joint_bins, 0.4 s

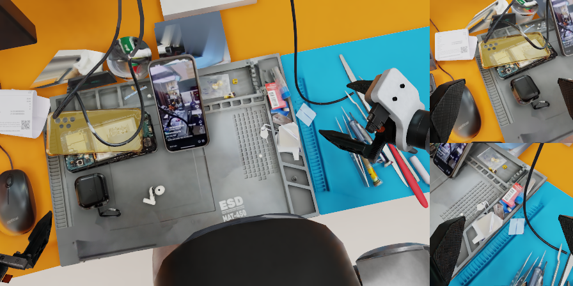R joints 7 -43 -34 -42 20 63 68, 213 -194 134, 53 59 -61, 69 -71 -9, 82. L joints 22 39 72 -49 -19 71 -81, 162 273 173, 74 -33 -59, -38 -92 4, 82. Camera 104 18 698, 17 -4 -98, -21 -98 0

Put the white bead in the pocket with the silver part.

90 119 208 135 98 113 127 255 128 128 128 128 128 128 128 255
